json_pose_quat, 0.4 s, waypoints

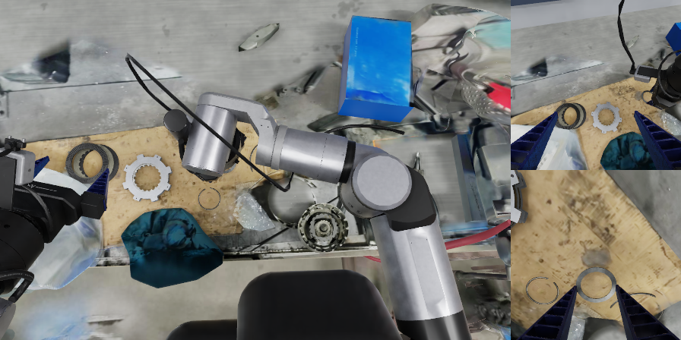R 404 88 49, 16 6 -99, 76 -65 9, 53. L 337 318 281, 78 -22 -58, -25 -97 2, 103. Camera 142 31 941, 26 -1 -97, -4 -100 0
{"right": {"position": [0.404, 0.088, 0.049], "rotation": [0.008, 0.903, 0.420, 0.086], "gripper": 0.053}, "left": {"position": [0.337, 0.318, 0.281], "rotation": [0.067, 0.883, -0.108, 0.452], "gripper": 0.103}}

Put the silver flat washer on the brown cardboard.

{"right": {"position": [0.406, 0.088, 0.042], "gripper": 0.042}}
